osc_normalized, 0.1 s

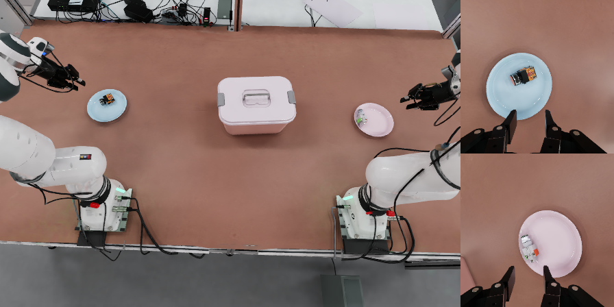R 387 -706 191, 22 43 -88, -39 -78 -48, 40. L 420 662 192, 13 -44 -89, 26 -85 46, 40. Camera -271 25 1118, 40 -1 -92, 3 -100 2

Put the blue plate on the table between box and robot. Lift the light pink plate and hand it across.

[-0.024, -0.027, -0.061, 0.019, -0.008, -0.016, 0.23, -0.017, 0.033, -0.064, -0.023, -0.006, 0.013, 0.23]
